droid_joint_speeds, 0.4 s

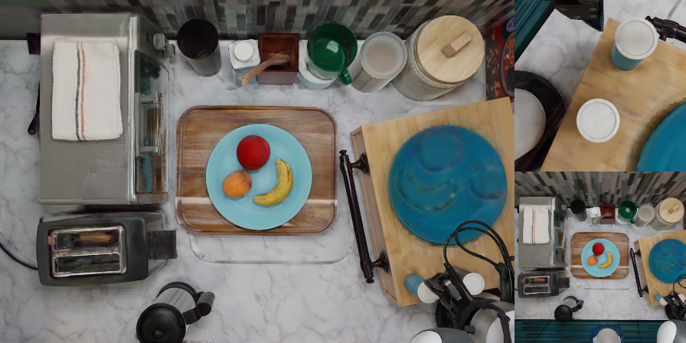R joints -33 -24 -9 -141 -5 116 17, 302 -281 271, 0 0 -100, 82 57 0, 65. Camera 499 49 1082, 4 0 -100, -1 -100 0

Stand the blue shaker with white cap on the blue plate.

[-0.02, 0.05, 0.00, -0.18, -0.01, 0.26, -0.02, 0.26]
